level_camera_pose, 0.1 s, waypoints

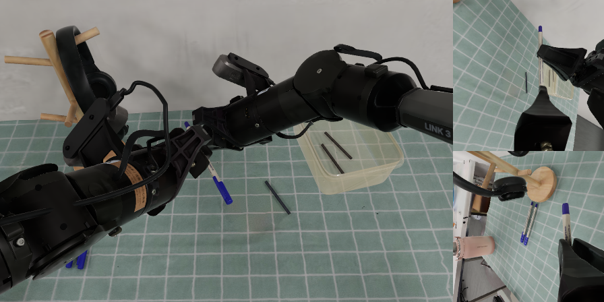R -54 449 353, -74 65 15, 66 69 30, 8. L -63 380 264, 34 66 67, 71 -65 29, 50. Camera 641, -3 80 60, 100 4 0
R486612338426565515566569530008 L484595316534566567571435529050

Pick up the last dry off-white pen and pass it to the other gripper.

R486603337422560519562574526000 L485595317534567566571436529050
